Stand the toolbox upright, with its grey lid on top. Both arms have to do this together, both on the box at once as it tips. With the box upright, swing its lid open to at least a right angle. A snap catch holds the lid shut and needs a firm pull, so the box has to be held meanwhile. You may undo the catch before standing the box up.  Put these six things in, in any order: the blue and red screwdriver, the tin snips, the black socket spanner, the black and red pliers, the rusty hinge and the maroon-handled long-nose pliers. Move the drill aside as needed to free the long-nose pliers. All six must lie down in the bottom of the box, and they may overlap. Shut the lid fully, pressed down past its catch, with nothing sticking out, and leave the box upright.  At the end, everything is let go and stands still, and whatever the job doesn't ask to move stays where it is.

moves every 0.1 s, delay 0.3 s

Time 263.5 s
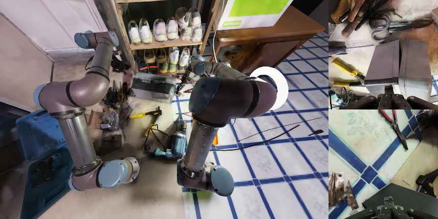C562 R522672379454583469448447433000 L416637402558574468547502588000

hold
hold
hold
hold
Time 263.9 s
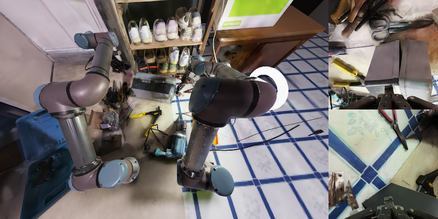C562 R522672379454583469448447433000 L416637402559574467547502588000

hold
L502506500499500501500
R499500501 L503511499
L504517499497500501500
L505522498496501501500
R498501501 L505524498496501501500
R498501500 L506525498496500501500
R498502500 L506525498496500501500
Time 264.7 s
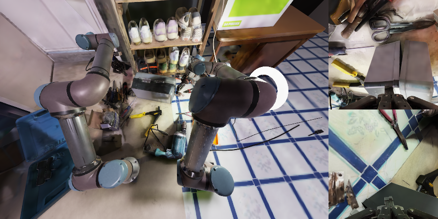C562 R522672379454584469448447433000 L416639402559574467547503588000

R498502500 L506525498496500501500
R499502500 L506525499496500501500
R499502501 L506525499496500501500
L506525499496500501500
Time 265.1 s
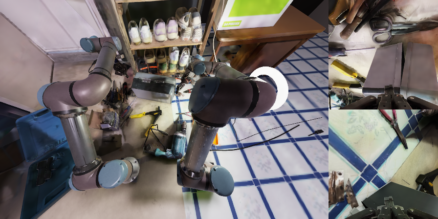C562 R521671379454584469448447433000 L417645402558573464547506588000

R499501501 L505526498496500501500
R499501501 L505526498495500501500
R498500501 L505526498495500501500
L506526498495500501500
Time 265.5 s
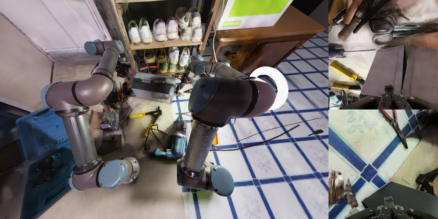C562 R521672380454583469448447433000 L419651402557573462547509588000

L506525498496500501500
R498500500 L506524498496501501500
L505524498496501501500
L505523498496501501500
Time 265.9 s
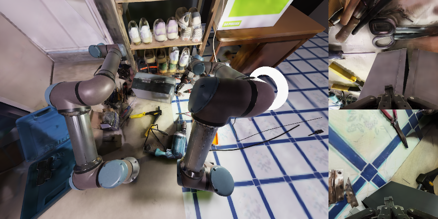C562 R521672380454583469448447433000 L420656401557571459546513588000

R499500501 L505521499496500501500
L504519499497500501500
R499500501 L504518499497500501500
L504516499
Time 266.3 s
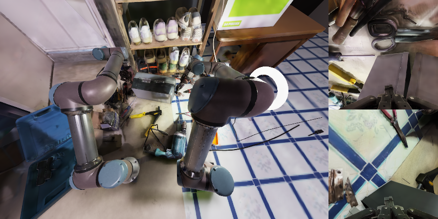C562 R520672380454583469448447433000 L421662401556571457547516587000

L503515498
L503514498498500501500
L503512499
R499500500 L502511499
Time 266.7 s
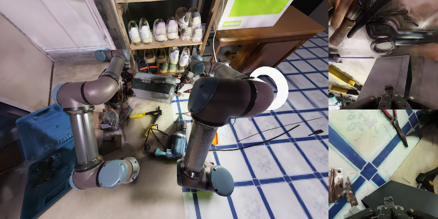C562 R520672380454583469448447433000 L422666401556570455546518587000

L502510499498500500500
L502509499
L502509499
L502507499498500500500
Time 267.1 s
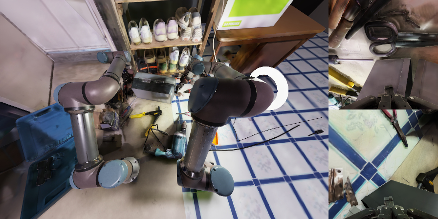C562 R520672380454583469448447433000 L423669401556570455546519587000

L502506499
L502506500
L502504500
R499500501 L502503500
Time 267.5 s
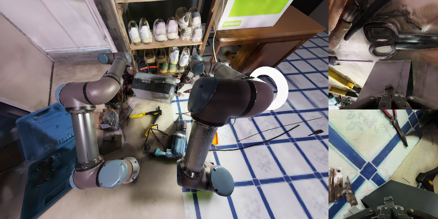C562 R520672380454583469448447433000 L423671401556569454546521586000

R498500501 L503502499
R497500501 L504501499
R497500501 L504501499
R497500501 L504500499
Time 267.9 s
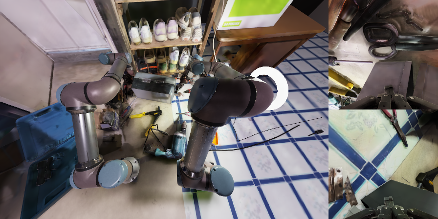C562 R519672380454583469448447433000 L423672400556569453546521586000

R497500501 L504499499
R497500501 L504498499
R497500500 L503498499
R497500500 L503499499
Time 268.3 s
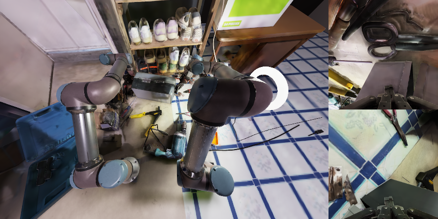C562 R519672380454583469448447433000 L424673400556569453546522586000

R498500500 L503499499
R498500501 L502499500
R498500501 L502499500
R498500501 L502499500
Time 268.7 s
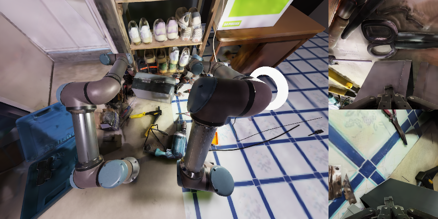C562 R518672381454583469448447433000 L425672400556569453546521586000

R498500501 L502499500
R498500500 L502499500
R498500500 L502499500
R498500500 L502499500
R498500500 L502499500
R498500500 L502499499
R498500500 L502499500
R498500500 L502499500
R498500500 L502499500
R498500500 L502499500
R498500500 L502499500
R498500500 L502499500
R498500500 L502499500
R498500500 L502499499
R497500501 L502499499
R497500501 L502499499
R497500501 L502499499
R497500500 L503499500
R497500500 L503499500
R497500500 L503499500
R497500500 L503499500
R497500500 L503499500
R497500500 L503499500
R497500500 L503499500
R497500500 L503499500
R497500500 L503499500
R497500500 L503499500
R497500500 L503499500
R497498500502499500500 L503497500501501500500
R497496500503499500500 L503495500503501499500
R497493501506499499500 L503492500505501499500
R497489501508499498500 L503489500508500498500
R497484501512499498500 L503485501511500497500
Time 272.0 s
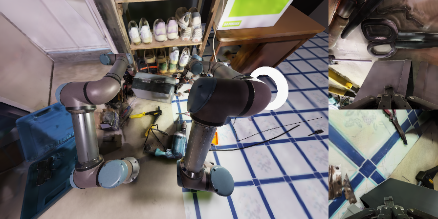C562 R518672381455584469448447433000 L425672400555569453546521586000

R497480501514499497500 L504482501514500496500
R497481502517499497500 L504483501516499495500
R498482504519499496500 L504484501518499495500
R500485506520498496500 L505487502520498495500
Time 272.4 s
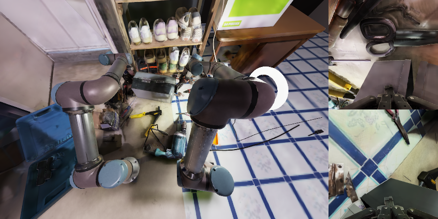C562 R518671381456586474448452430000 L425670400556571457547516587000

R501486508521498496500 L506488502520498495500
R502488510521497496500 L507490502521498495500
R503489511522497496500 L507491503521498495500
R503490513522496496500 L508492503521497495500
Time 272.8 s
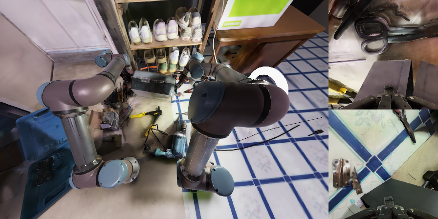C562 R518667382459590486447464423000 L426667400558575468546501589000

R504491513522496496500 L508493503521497495500
R504492514522496497500 L509494503521496495500
R505493515522496497500 L509495503521496495500
R505494515521496497500 L509496503521496495500
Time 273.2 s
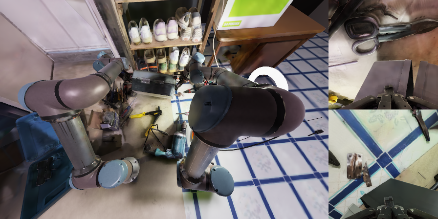C562 R520665385463593501448480417000 L427665401562577483544484588000

R505494515521495497500 L510496503521496495500
R505495514521496497500 L510497504521497496500
R504496512522497497500 L510498505521498496500
R504498510522498497500 L509499506521499496500
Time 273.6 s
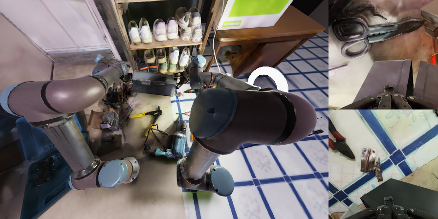C562 R522664388466592517450497414000 L428665402564577499540468586000

R503499508522499497500 L509500507521500496500
R502501506522499497500 L508503506521500496500
R501504505522499497500 L508505506521501496500
R500507504521499498500 L507508504521501496500
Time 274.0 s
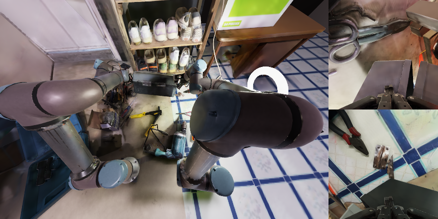C562 R524664392468589532452514413000 L430665403566574513537452579000

R499509503521499498500 L506511503521501496500
R498511501518499498500 L505513502518501497500
R498510500515499498500 L504511501515501497500
R496510494511499499500 L503511496510500498500
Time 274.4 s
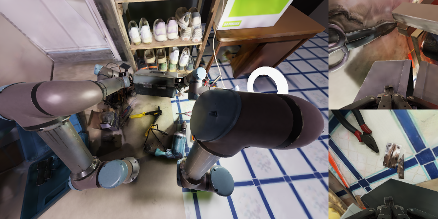C562 R525665393470583547453530417000 L431666405568569526536438570000

R496510489507499500500 L502511490506500498500
R495510486504499500500 L501512486503500499500
R494510484 L501512484
R494510483 L500512483
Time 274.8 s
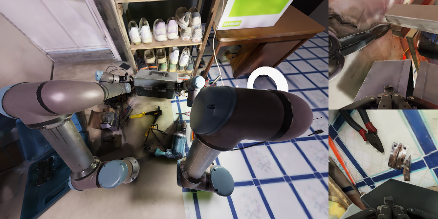C562 R525668393471577558454541422000 L431669405569563535535429561000

R494511482 L500512483
R500500500500500500500 L500500500
R500500500 L500500500
R501498503 L501495507
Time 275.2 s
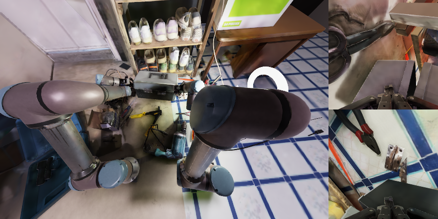C562 R525670391471575559454543423000 L431672402569562536534427560000

R501497504 L501495506
R501498502 L501497505
R500498502 L501498503
R500499501 L501499502
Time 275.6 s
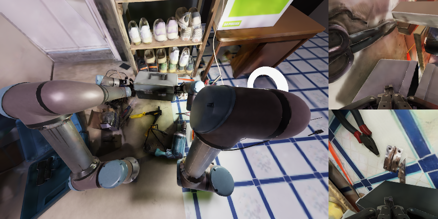C562 R525670390471575559454543423000 L431672401569562536535427560000

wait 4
R499500499
R498499499 L501501501
R497499498
R496499498 L502501501
R496499498 L502500501
R495499497500499501500 L502500501
R495501494 L502502498
R494503491 L501505494
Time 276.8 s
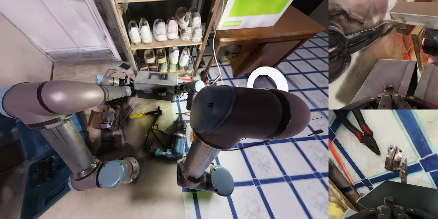C562 R525670391472575559454543423000 L431671402569562536535427560000

R494505488 L501507490
R494506486 L501510487
R494507486 L500511486
R494508486 L500511486
R495509487 L501511487
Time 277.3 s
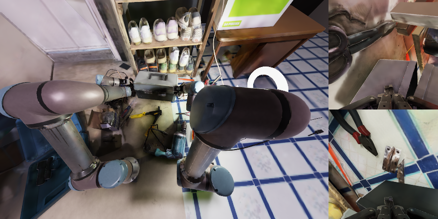C562 R525671389472575559454543423000 L431672402569562536535427559000

R495509487 L501510487
R495509489 L501510489
R495509490 L501509490
R501507491 L496507493
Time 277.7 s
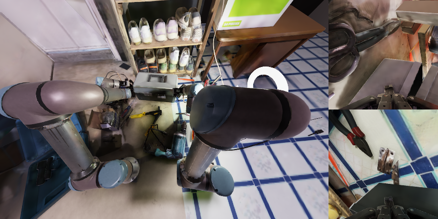C562 R524673386471575559454543423000 L430674399569563536535427559000

R507505493 L491506496
R509499494493499501500 L490500497492501500500
R510494496485500502500 L489495499485500502500
R508489497478500503500 L490489500479500503500
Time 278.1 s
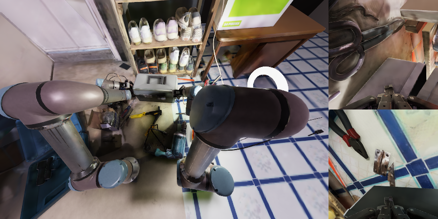C562 R524675384471575559454543423000 L430676397569562536535427559000

R505485498474500504500 L493484500474500504500
R503483498471500504500 L495482499472500505500
R502481497470500504500 L497481498470500505500
R502481497470500504500 L497480498470500505500
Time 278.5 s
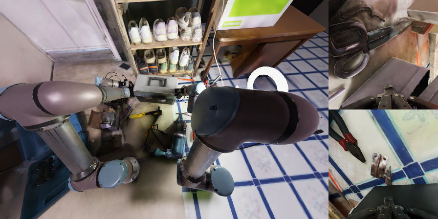C562 R525674383469580551454534418000 L428676396569566529535434566000

R502480497470500505500 L497480497469500505500
R502480497470500505500 L498480497469500505500
R501480497469500505500 L498480497469500505500
R501482497469500505500 L498482497469500505500
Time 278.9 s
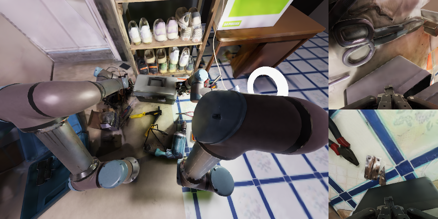C562 R526671383466589530453512413000 L427672396567574512537453580000

R501482497469500504500 L498481497469500505500
R501482497469500504500 L498481497469500505500
R501482498469500504500 L498481497469500505500
R501482498468500504500 L498481497469500505500
